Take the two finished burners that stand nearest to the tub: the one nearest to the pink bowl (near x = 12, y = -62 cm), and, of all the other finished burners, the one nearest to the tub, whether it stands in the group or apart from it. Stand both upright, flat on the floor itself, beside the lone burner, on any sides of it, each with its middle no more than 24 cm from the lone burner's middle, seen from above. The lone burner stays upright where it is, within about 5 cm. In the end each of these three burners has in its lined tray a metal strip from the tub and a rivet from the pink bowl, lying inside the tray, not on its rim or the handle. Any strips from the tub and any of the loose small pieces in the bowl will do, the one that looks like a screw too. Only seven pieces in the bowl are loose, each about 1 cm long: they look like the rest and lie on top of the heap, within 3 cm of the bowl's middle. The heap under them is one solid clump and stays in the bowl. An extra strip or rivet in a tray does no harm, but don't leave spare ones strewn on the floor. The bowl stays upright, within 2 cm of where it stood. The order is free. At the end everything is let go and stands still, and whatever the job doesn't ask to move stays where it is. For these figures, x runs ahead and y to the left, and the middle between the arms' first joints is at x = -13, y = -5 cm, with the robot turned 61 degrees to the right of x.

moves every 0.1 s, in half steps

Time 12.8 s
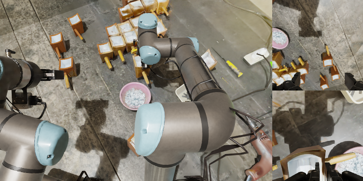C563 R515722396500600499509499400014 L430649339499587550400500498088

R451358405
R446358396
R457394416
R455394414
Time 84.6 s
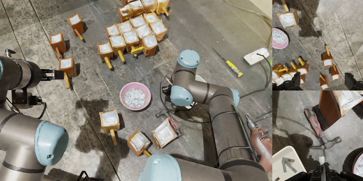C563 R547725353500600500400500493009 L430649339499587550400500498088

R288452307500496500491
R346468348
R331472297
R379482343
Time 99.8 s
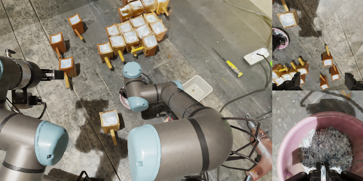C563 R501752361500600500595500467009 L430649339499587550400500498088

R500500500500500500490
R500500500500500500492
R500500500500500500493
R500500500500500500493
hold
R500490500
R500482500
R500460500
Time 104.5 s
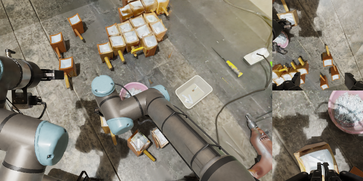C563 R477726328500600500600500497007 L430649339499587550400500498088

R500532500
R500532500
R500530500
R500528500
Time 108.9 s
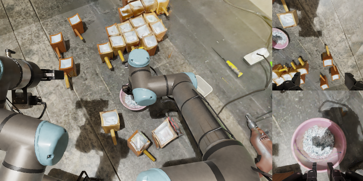C563 R507726356500600500600500503024 L430649339499587550400500498088

R519498516
R508498510
R503498505
hold
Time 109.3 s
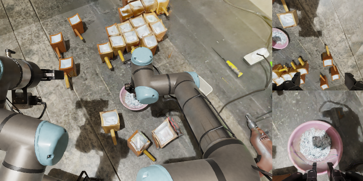C563 R509725358500600500600500503024 L430649339499587550400500498088

hold
R496500497
R496500497
R496500497
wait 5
R501534504
R501604506
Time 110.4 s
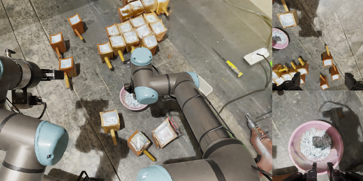C563 R509726358500600500600500503024 L430649339499587550400500498088

R501672504
R502688498
R503652494
R503600494
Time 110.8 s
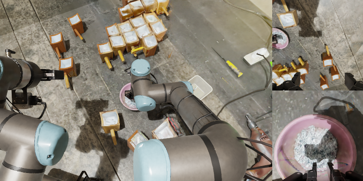C563 R509745358500600500600500503024 L430649339499587550400500498088

R503556494
R502528498
R502514498
R502508500
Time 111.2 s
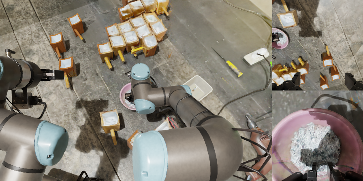C563 R509750358500600500600500503024 L430649339499587550400500498088

R502504500
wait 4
R498500500
R498502500
hold
R498504500
R500506500
R500508500
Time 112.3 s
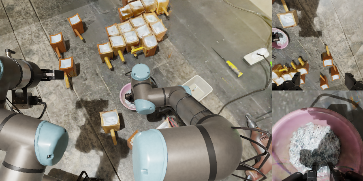C563 R509751358500600500600500503024 L430649339499587550400500498088

R500508500
R500508500
R498506500
R498504500
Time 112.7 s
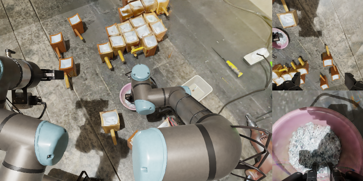C563 R509752358500600500600500503024 L430649339499587550400500498088

hold
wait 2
R500502500500500500491
R500502500500500500491
R500500500500500500486
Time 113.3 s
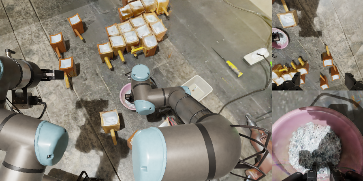C563 R509752358500600500600500503022 L430649339499587550400500498088

R500500500500500500486
R500500500500500500486
R500500500498500500490
R500500500498500500488
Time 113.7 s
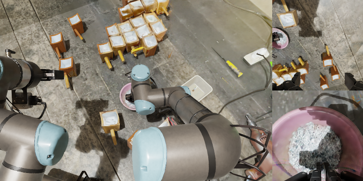C563 R509752358500600500600500503009 L430649339499587550400500498088

R500500500498500500490
R500500500500500500491
R500500500500500500491
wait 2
R500490500
R500482500
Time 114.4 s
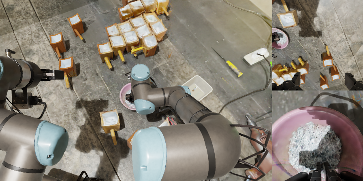C563 R509752358500600500600500503009 L430649339499587550400500498088

R500468500
R500454502
R501428486500506500491
R501404472500512500491
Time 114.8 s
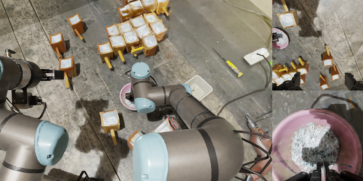C563 R509747357500600499600500502009 L430649339499587550400500498088

R503390443500524500491
R503382421502534500491
R502392415502536500491
R502406415500534500491
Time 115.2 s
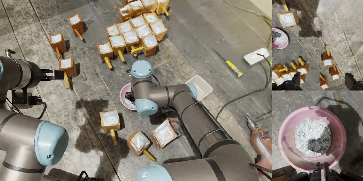C563 R509734350500600500600500491009 L430649339499587550400500498088

R502434437500524500491
R502456458500516500491
R501476476500508500491
R500488488
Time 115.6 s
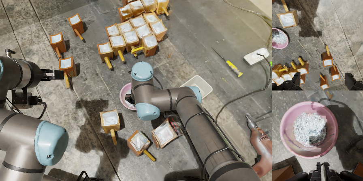C563 R509728344500600500598500483009 L430649339499587550400500498088

R499494494
R501496496
hold
hold
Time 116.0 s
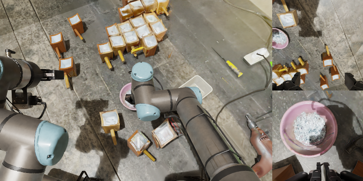C563 R509727343500600500598500482009 L430649339499587550400500498088

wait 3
R500498490500504500491
R497488461500516500491
R497476418500530500491
R498466371500546500491
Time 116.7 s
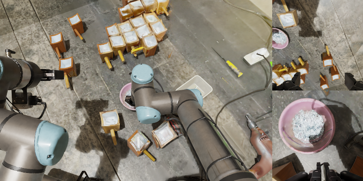C563 R509726339500600500597500477009 L430649339499587550400500498088

R499464333500560500491
R504470309500568500491
R506480306500570500491
R507492322500566500491
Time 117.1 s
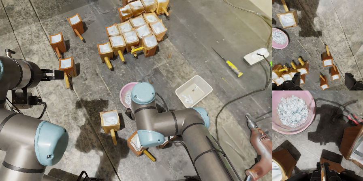C563 R510722317500600500588500452009 L430649339499587550400500498088

R508500361500552500491
R505504407500534500491
R504504446500520500491
R501502472500510500491
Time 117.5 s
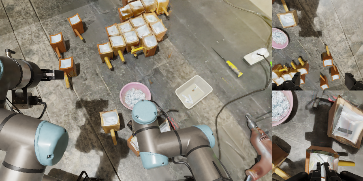C563 R510722304500600500578500438009 L430649339499587550400500498088

R501502486
R499500494
hold
hold
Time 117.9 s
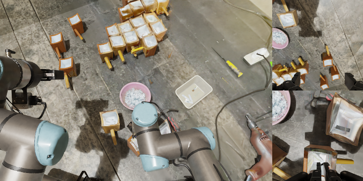C563 R510722303500600500577500437009 L430649339499587550400500498088

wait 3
R500510500
R502520500500502500491
R502530500
R500538500500504500491
